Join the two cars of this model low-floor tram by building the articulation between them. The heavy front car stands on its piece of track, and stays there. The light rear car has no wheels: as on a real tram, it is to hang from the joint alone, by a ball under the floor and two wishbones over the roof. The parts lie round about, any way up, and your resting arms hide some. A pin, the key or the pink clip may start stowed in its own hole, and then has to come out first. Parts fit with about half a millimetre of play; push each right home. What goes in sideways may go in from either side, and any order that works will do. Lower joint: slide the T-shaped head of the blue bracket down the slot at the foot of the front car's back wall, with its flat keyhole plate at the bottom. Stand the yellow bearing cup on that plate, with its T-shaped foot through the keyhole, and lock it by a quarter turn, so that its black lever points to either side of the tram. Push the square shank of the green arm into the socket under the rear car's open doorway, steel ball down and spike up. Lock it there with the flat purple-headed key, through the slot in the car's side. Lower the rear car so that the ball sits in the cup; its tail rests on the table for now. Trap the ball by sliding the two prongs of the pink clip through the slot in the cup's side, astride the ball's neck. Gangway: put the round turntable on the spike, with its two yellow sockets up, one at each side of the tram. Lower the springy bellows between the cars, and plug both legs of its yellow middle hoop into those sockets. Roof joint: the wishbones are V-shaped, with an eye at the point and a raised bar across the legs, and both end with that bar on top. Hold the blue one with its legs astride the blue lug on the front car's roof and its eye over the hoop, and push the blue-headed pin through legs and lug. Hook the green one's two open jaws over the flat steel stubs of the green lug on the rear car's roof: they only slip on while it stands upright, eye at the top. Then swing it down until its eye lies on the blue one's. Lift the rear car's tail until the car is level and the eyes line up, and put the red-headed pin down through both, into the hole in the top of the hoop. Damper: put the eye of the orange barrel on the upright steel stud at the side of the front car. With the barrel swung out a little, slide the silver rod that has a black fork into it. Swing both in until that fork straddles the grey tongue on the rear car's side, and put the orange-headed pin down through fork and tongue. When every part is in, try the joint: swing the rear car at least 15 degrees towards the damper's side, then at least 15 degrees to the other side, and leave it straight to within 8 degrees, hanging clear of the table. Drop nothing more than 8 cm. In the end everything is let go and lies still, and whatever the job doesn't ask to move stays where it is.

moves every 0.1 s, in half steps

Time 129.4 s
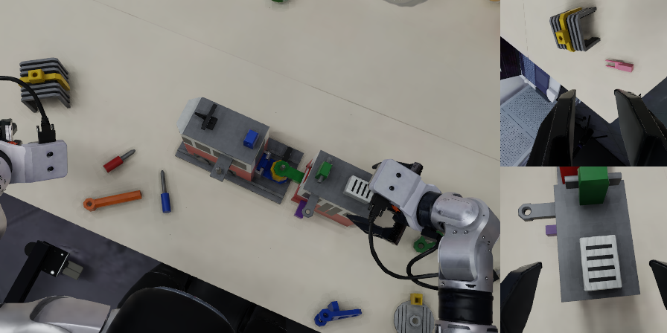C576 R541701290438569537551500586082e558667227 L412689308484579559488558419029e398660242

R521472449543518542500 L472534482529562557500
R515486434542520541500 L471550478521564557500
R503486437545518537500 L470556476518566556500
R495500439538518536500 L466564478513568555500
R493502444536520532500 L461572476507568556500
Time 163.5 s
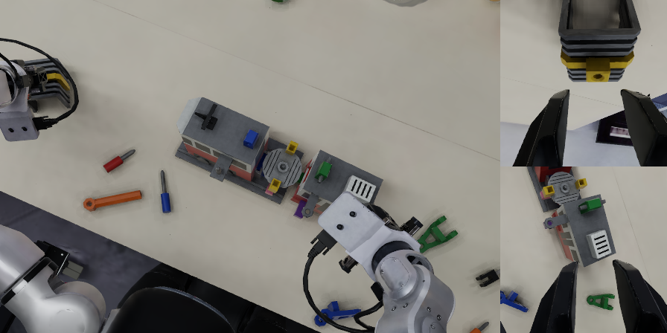C576 R536674277483580557572470563026e554643212 L407710341494588547401500487039e417651279

R621462462501556552500 L487492506
R634470452502552545500 L486494502e491508495
R616490431505536535500 L487498499e491508495
R599500422508524527500 L492492506
R565512419507512521500 L489490505
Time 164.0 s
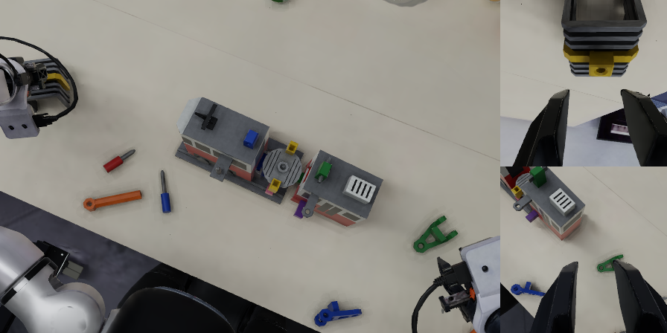C576 R562671263480572566594496533026e551648196 L407710342494587549401501486039e416651279

R541516425507504516500 L488500497
R516510456504498509500e477498468 L493502494
R502502484503494503500e488490488 L497502497
R491490504504492500500 L498504496
R490480511510494498500
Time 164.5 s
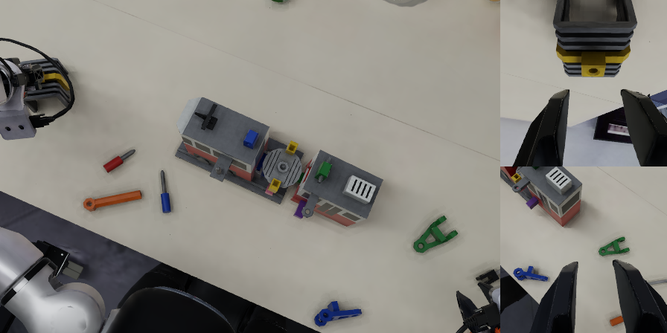C576 R567674255477571567595501532026e547649190 L406710342494587548401501485039e416651279

R492488506
R492490506
R493494503
R496498502
hold
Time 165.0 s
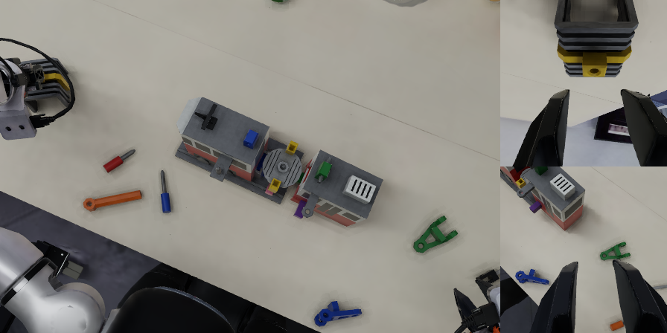C576 R566673255476570568594500533026e547649190 L406710342494587548401501486039e416652279

hold
hold
L500510504
L500520509501498502500
L498526514
L504522518
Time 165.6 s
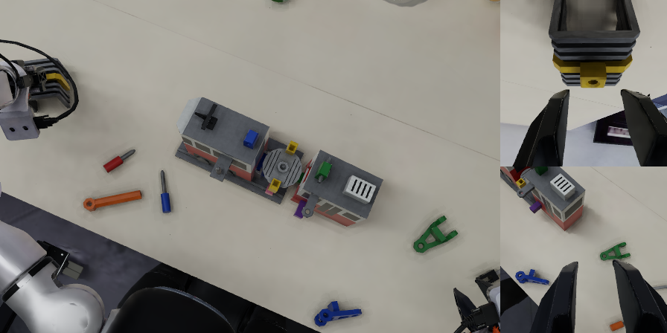C576 R565673255476570568594500533026e547649190 L406714342492588548401499485039e417653281

L497512512
L499510513
L499510512
L499512512
L494510511
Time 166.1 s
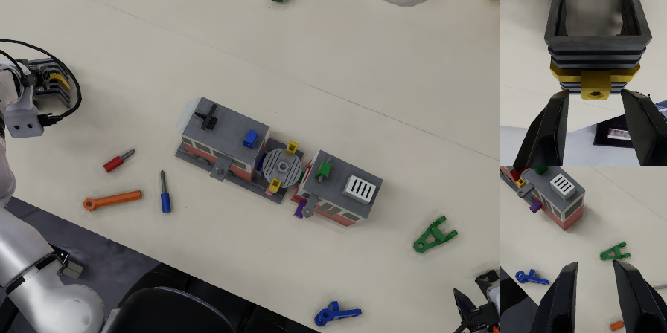C576 R565673255476570568594500533026e547649190 L406717345492587548401499485039e420656283

L497510512
L494510511
L493506510
L493502505
L496498502
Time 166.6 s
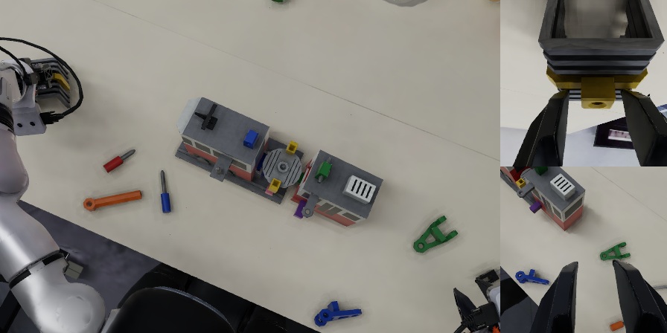C576 R565673255476570568594500533026e547649190 L406720346492587549401500485039e422659285

L498498501
hold
hold
hold
hold
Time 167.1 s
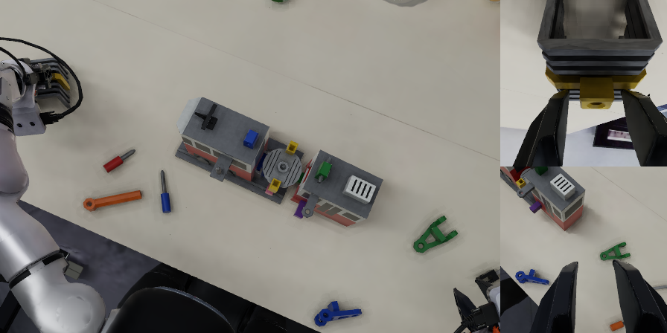C576 R565673255476570568594500533026e547649190 L405720346492587548401500485039e422659285

hold
L500498500503500501460
L500498500503500501460
L500500500502500499475
L500500500500500500479
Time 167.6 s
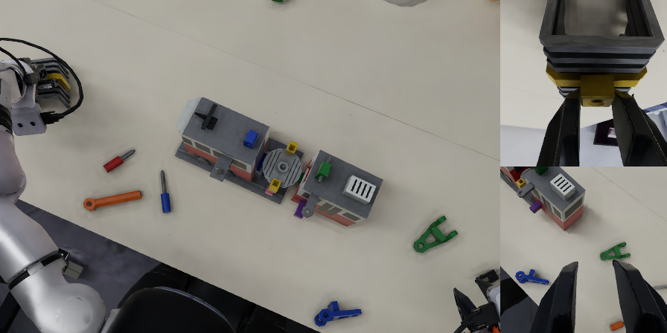C576 R565673255476570568594500533026e547649190 L406719346492587549401500485022e421659285

L498500501500500500479
L500500500500500500479
hold
hold
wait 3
L498480501
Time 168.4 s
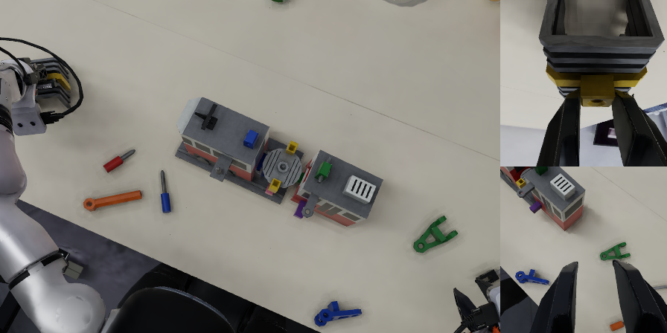C576 R565673255476570568594500533026e547649190 L406719346493587549401500485022e421658285

L498460501
L504448498496512502490
L508452492493522505490
L530440484489542509490
L554430478484558509490
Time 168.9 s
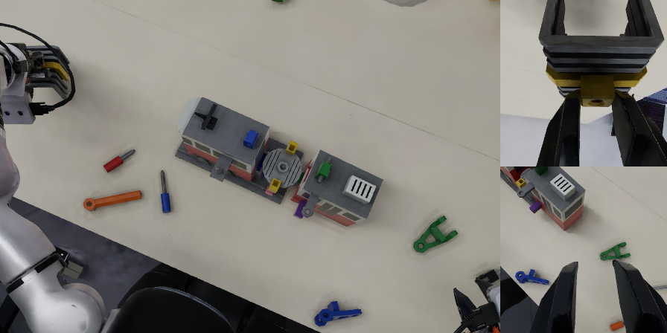C576 R565673255476570568594500533026e547649190 L411705347501587549400500502022e422652284

L580424463482568510490
L591428449481568513490
L617432444485568506490
L618442440486564508490
L625446441489560505490e507470486
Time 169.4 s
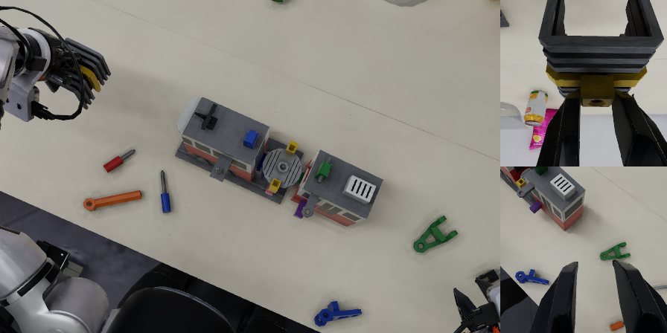C576 R565673255476570568594500533026e547649190 L433688338521590537413500549022e423640279

L631446440493556505490e517472495
L643442443498556501490
L650440443500558500490
L648450439499558498490
L652454438501556497490
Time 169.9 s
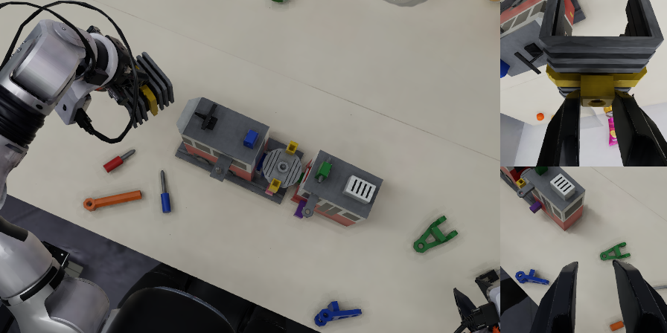C576 R565673255476570568594500533026e547649190 L462677327532591524439500579022e430633279

L651460436502556495490
L655464434502560495490
L654472432504564494490
L655478434505566496490
L645496436505570496490
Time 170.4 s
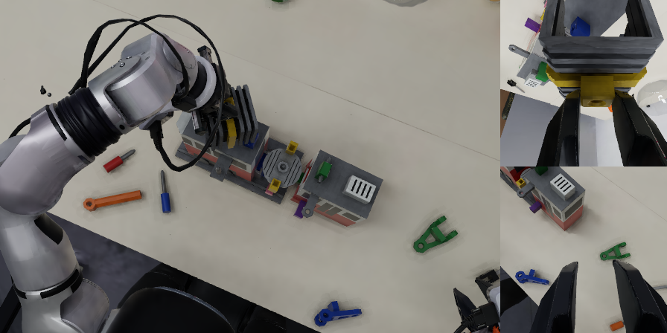C576 R565673255476570568594500533026e547649190 L495673313541591507481501598022e446630280

L634510443505572498490
L607524455506570499490
L584532467504566500490
L553534481504554500490
L535534489504546500490
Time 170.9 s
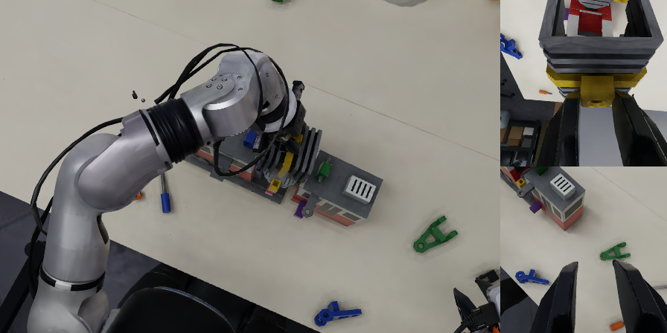C576 R565673255476570568594500533026e547649190 L516682304538592487529501596022e462635282

L518528496504530500490
L510526498504520500490e518506496
L503524503504510500490e509498496
L504528498
L500530500
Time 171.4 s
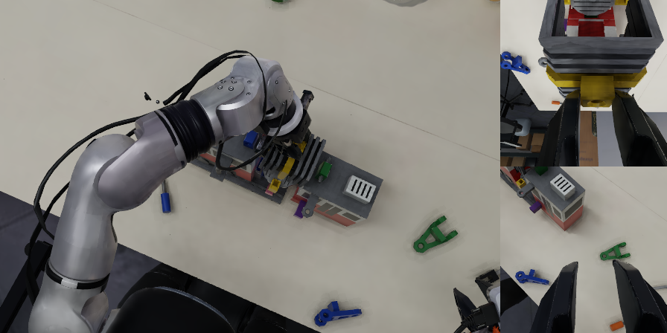C576 R565673255476570568594500533026e547649190 L517688304536592484540500592022e465638283

L499534498
L499532503
L501530502
L501528502
L501528502
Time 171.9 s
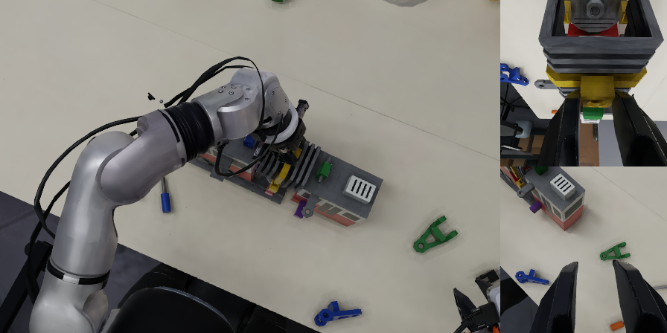C576 R565673255476570568594500533026e547649190 L516697304535592483541501591022e464641285

L500516500
L502504499
L503496501e506490493
L504494500e506490493
L504492500
